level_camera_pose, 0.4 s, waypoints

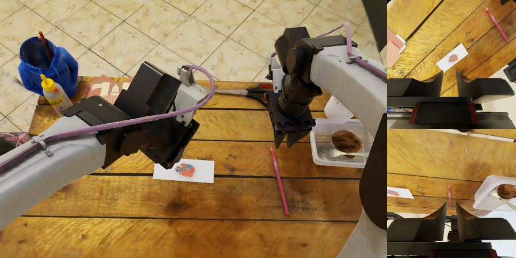R 208 630 306, -2 100 0, 99 2 11, 25. L -35 586 261, 40 85 35, 75 -8 -66, 36. Camera 698, 1 88 47, 100 -1 0
R552657326498600500599502511025 L491646315540585535575492434036

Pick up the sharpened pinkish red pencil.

R551663326499600499599501511024 L489645314543581540581485444035
